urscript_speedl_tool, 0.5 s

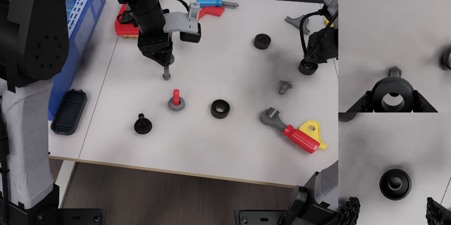R 358 483 467, -8 91 42, 98 0 21, 65. L -13 476 458, 26 97 0, -2 0 -100, 39. Camera 555, -1 85 53, 100 1 0

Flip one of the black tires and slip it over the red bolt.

speedl(in_tool([-0.001, 0.004, 0.012, -0.02, 0.01, -0.01]), a=5) # right
rq_move(77) # right
speedl(in_tool([-0.001, -0.001, 0.003, 0.00, 0.00, 0.00]), a=5) # left
rq_move(255) # left
